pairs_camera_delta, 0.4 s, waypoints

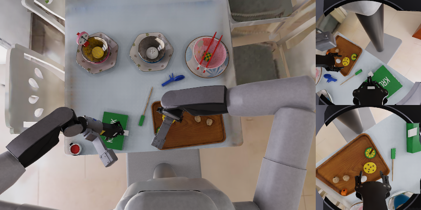R 48 45 965, -2 15 99, -89 -45 5, 70. L -147 112 929, 49 21 85, -72 65 25, 0. Camera 1012, 0 -15 -99

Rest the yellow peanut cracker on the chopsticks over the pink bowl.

R: position x=+1 y=+7 z=+33 rotation rx=-0.3 ry=+0.5 rz=+0.0 grip=+1 | L: position x=+1 y=-2 z=-2 rotation rx=+0.4 ry=+0.2 rz=+0.0
